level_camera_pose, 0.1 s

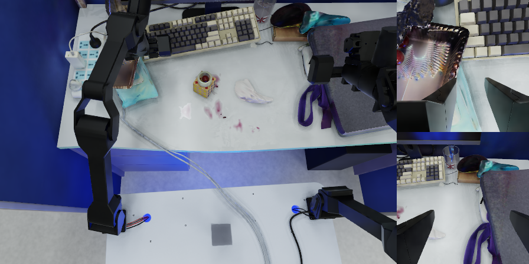R 340 558 373, -6 65 76, 100 2 7, 86. L -179 729 508, -7 93 35, 99 3 13, 30. Camera 835, 0 95 31, 100 0 0
R585640343494565576600502507086 L455682377493593535599503513030

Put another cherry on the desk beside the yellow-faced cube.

R585639343 L431683378482592534590501543030
